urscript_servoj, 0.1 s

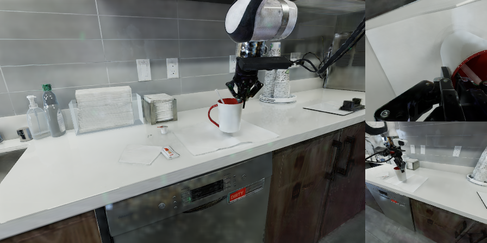R joints -4 2 -4 -125 0 138 11, 579 -72 132, 16 -1 -99, 31 95 4, 6. Camera 39 387 293, 88 -36 -30, -39 -92 -5
servoj([-0.0645, 0.0394, -0.0629, -2.1836, 0.0079, 2.4078, 0.1839])
rq_move(236)

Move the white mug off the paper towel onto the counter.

servoj([-0.0654, 0.0469, -0.0637, -2.1481, 0.0133, 2.3613, 0.1944])
rq_move(255)
